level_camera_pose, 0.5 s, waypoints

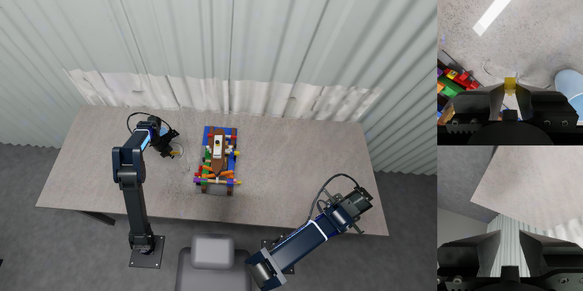R 450 858 203, 52 80 30, -51 1 86, 27. L -252 1039 514, 19 98 3, -69 11 72, 15. Camera 1173, 0 88 47, 100 0 0
R612714301552580530449501586027 L437760378519598503431511572015

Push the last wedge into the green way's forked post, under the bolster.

R612714301552580530449501586028 L451765388559580489493519598000
